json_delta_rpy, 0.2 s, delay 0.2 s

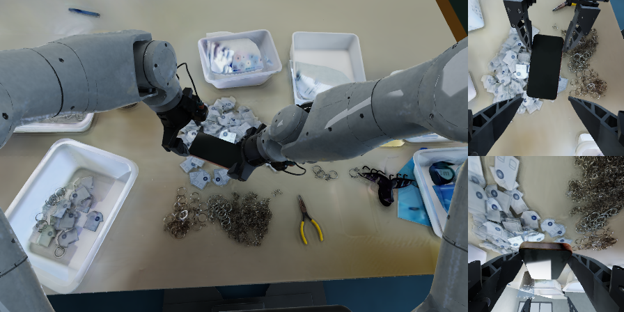R 424 3 104, 22 48 -85, -91 42 0, 72. L 460 104 152, -4 -22 -97, -95 31 -3, 79. Camera 95 17 799, 43 -2 -90, -5 -100 0

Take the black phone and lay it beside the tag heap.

{"right": {"grip": 0.72}, "left": {"position": {"x": -1.2, "y": -7.5, "z": -4.3}, "rotation": {"roll": 1.1, "pitch": 0.3, "yaw": -1.5}}}
